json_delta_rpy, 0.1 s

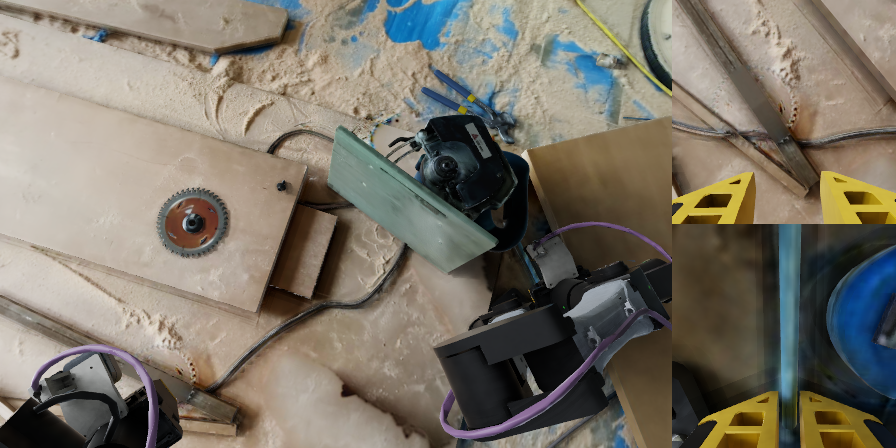R -4 -347 -3, 18 -15 -97, -25 -96 11, 6. L 246 233 205, 40 -3 -91, -8 -100 0, 29. Camera 152 1 769, 21 -16 -96, -62 -78 0

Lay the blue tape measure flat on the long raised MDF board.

{"right": {"position": {"x": 0.2, "y": 0.9, "z": 6.1}, "rotation": {"roll": 0.6, "pitch": -0.2, "yaw": -0.4}, "grip": 0.00}, "left": {"grip": 0.30}}
